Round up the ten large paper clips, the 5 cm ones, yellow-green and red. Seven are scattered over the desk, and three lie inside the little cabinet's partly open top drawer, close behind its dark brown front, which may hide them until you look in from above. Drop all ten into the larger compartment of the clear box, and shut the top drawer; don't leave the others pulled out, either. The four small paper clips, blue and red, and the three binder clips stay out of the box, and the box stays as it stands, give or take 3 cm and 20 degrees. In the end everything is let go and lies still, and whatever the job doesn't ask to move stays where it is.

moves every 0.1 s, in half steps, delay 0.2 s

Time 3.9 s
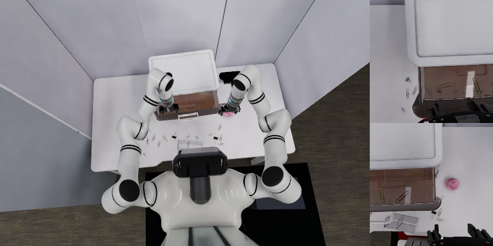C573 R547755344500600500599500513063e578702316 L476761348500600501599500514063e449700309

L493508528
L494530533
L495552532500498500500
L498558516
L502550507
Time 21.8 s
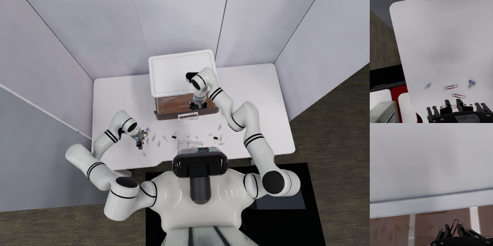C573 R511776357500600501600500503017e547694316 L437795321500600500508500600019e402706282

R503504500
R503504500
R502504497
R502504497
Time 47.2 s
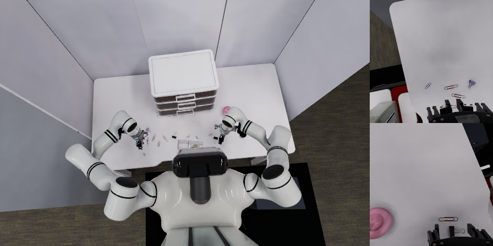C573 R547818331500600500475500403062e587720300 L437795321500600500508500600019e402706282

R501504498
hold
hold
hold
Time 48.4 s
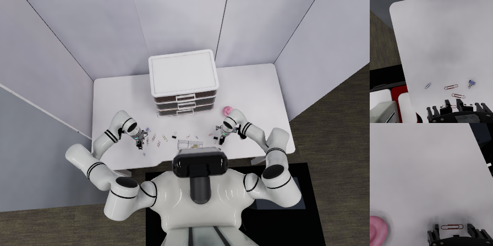C573 R548825331499600500473500404062e585722298 L437795321500600500508500600019e402706282

R500508500
hold
hold
hold
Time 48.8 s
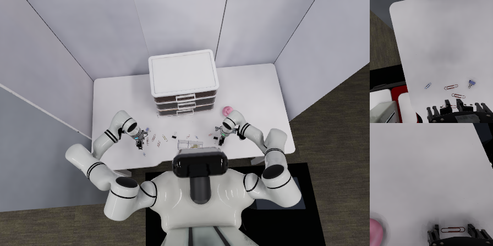C573 R548827331500600500473500404062e583723298 L437795321500600500508500600019e402706282

R500502500501500498493
R502500501501500498493
R500500500500500500483
R502500501500500500486
R503498500500500500491
R503498500500500500495
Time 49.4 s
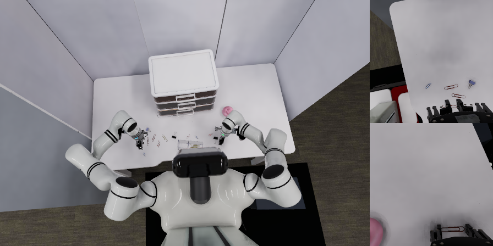C573 R547827331500600500473500404050e583723298 L437795321500600500508500600019e402706282

R503498502500500500495
R503500502500502500495
R503500502500502500505
R499484502
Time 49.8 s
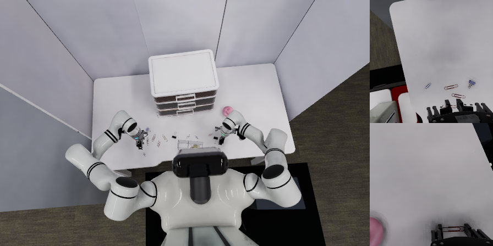C573 R547827331500600500474500404048e584723298 L437795321500600500508500600019e402706282

R496468499
R477444494501514498500
R462430490501528498500
R440426486502558501500
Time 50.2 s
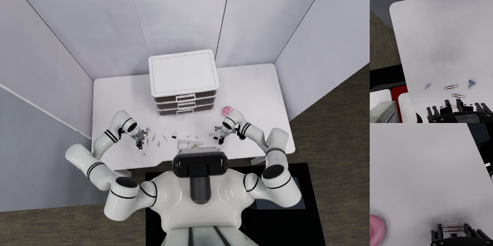C573 R546822330500600500470500405048e584722298 L437795321500600500508500600019e402706282

R429430480500586500500
R417442473500592500500e429526490
R414452471500596500500e418526484
R410470465499592502500
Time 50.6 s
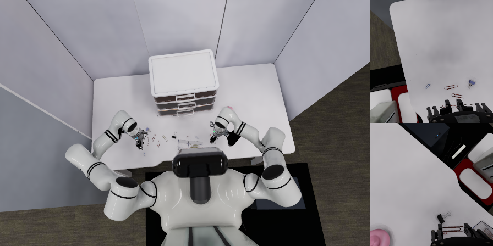C573 R535808327501600500427500432048e579723299 L437795321500600500508500600019e402706282

R406480467502586501500
R418500469500566500500
R425514472499546502500
R452518483500526500500e472486513
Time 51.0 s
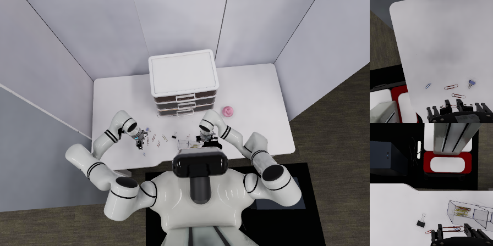C573 R518802321501600500400501493048e563727296 L437795321500600500508500600019e402706282

R472516491500510500500
R490510500
R496504499
hold
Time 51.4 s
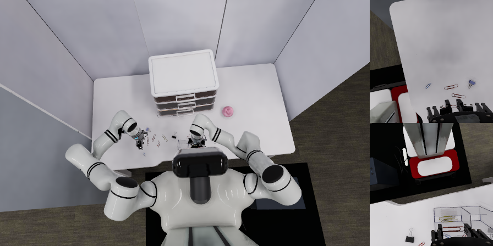C573 R510806318500600500401500512048e556726296 L437795321500600500508500600019e402706282

hold
hold
R500498500500500500514 L513510505500504500500
R500498500500500500510 L529520512500506500500
R515496504500500500506 L556544523498534499500
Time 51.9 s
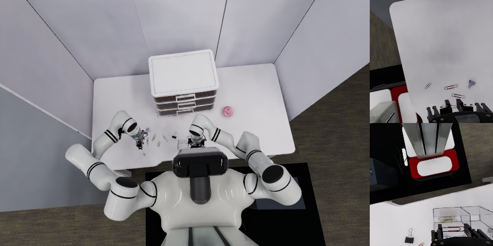C573 R509806318500600500401500512050e556726296 L437796321499600500508500600019e403706282

R532494507e540490524 L571564530500562500500
R573484514e576488526 L583572534501580498500
R604472523 L583572534500592497500
R626468525 L574562532501574498500
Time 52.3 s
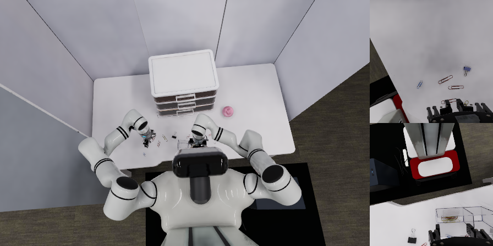C573 R513805318500600499401500511058e561725297 L447806325499600499540501592019e412710289

R627466523 L567552527501554498500e576526524
R614470520 L548538517501532498500e559522513
R600476518 L534524512501514498500
R569486513 L515512507500506500500
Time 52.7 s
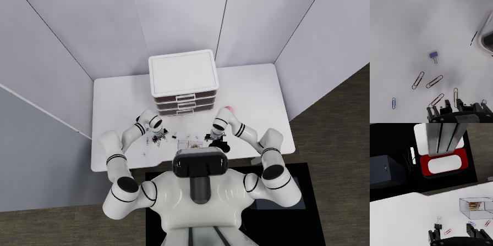C573 R535798322500600499401500511058e580723298 L461818331500600500579500562019e426715296

R547496509 L509502502
R520498503e511504489
R509498502e502506491
hold
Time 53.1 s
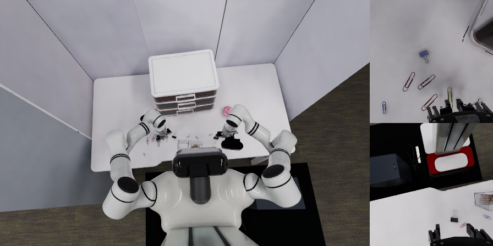C573 R547796324500600500401500512058e590721296 L464820332500600500581500559019e430716296

hold
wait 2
L499512502
L496524505500498500500
L500532503
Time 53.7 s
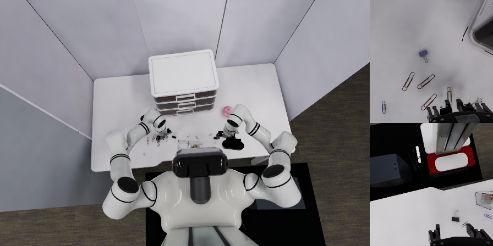C573 R548795324500600500401500512058e590722295 L464821332500600500581500559019e431716296

L503532502500498500500
L504524501
L506514502
L507506501
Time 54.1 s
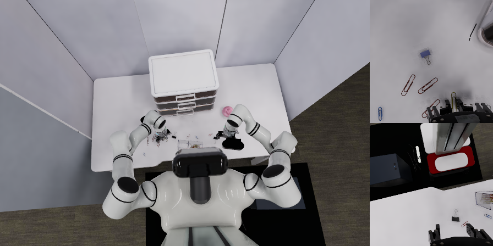C573 R548795324500600500401500512058e590722295 L462827332499600500580501560019e434718296

L506504502
L504504501
L504502501
L504502501
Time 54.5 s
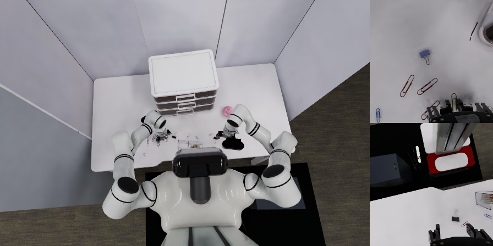C573 R548795324500600500401500512058e590722295 L463827332499600499580501560018e435718296

L504502501
L504502501
L504502501
L504506501500500497488
L504510501500500497488
L506508499501498498494
L509506502
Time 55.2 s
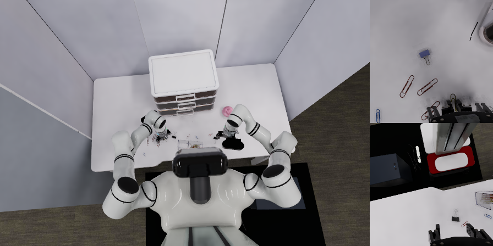C573 R548795324500600500401500512058e590722295 L462828332499600499580501560011e435718296

L507506501
L507506501
L507506501
L507506501
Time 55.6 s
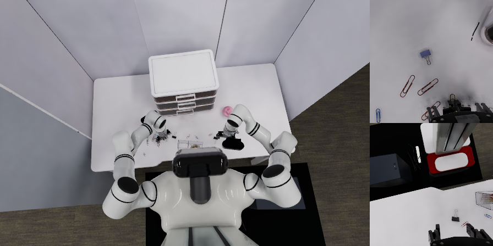C573 R548795324500600500401500512058e590722295 L462828332499600499580501560009e435718296

L507506501
L507506501
L507488501
L510472500
L517438495500494500500
L525412491500488500500
L555410485502472501500
L573418478502454501500
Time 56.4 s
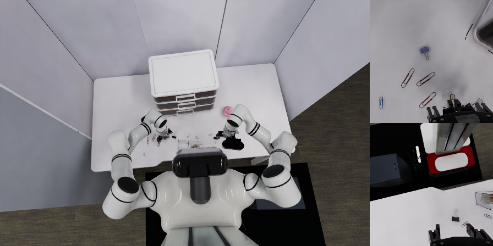C573 R548795324500600500401500512058e590722295 L466819331500600499577500564009e432716297

L600440466500446500500
L608458465500440500500
L618480460500444500500
L616492462500448500500e597518492
